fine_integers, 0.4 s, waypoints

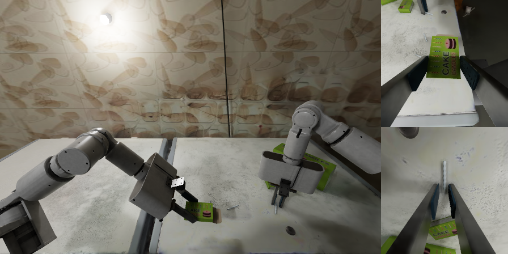R 450 -300 14, 0 1 -100, 46 89 0, 15. L 373 -2 81, -4 -70 -71, -100 5 1, 51. Base. Camera 50 1 504, 90 0 -44, 0 -100 -1
45031,-29994,1390,-7390,-30489,-67,1528,37280,-204,8135,17129,-18015,6940,5149,0,0,0

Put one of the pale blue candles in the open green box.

45031,-29994,1190,-7623,-30468,-38,1359,37280,-204,8135,17142,-17999,6922,4879,15,-72,3
